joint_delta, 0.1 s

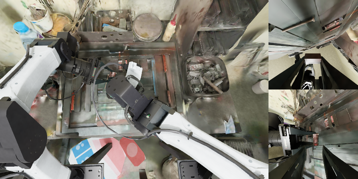R joints 49 102 68 -6 13 60, 353 87 138, 66 41 -63, -6 -81 -59, 44. L joints -1 124 95 -67 53 -59, 390 119 102, -8 -80 -60, 89 -32 32, 41. Camera 194 29 605, 26 -2 -97, -4 -100 1

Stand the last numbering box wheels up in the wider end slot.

R494515508505493498501 L500500500500500500459
